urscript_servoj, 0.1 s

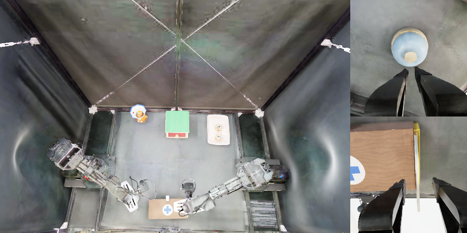R joints 26 20 0 0 70 113, -197 -65 101, -1 1 -100, 4 -100 -1, 30. L joints -33 -6 42 1 56 -64, -148 246 81, 0 1 -100, -87 -49 -1, 7. Camera -212 17 1258, 43 -1 -90, 1 -100 1
servoj([0.4510, 0.3534, -0.0085, -0.0040, 1.2183, 1.9773]) # right
rq_move(152) # right
servoj([-0.5689, -0.1054, 0.7256, 0.0088, 0.9771, -1.1134]) # left
rq_move(231) # left

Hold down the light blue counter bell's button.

servoj([0.4507, 0.3498, -0.0135, -0.0032, 1.2235, 1.9766]) # right
